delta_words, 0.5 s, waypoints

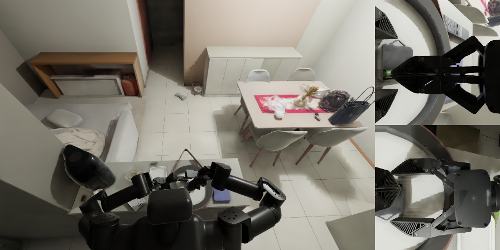R 40 1098 387, -44 89 -6, -13 1 99, 0. L 30 1124 401, 83 55 11, 13 1 -99, 79. Camera 1149, 2 76 65, 100 -2 0

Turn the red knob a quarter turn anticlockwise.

R right 12 up 7 away 10 tipaway 2 ccw 7 tipright 9 open 16 L right 0 close 1
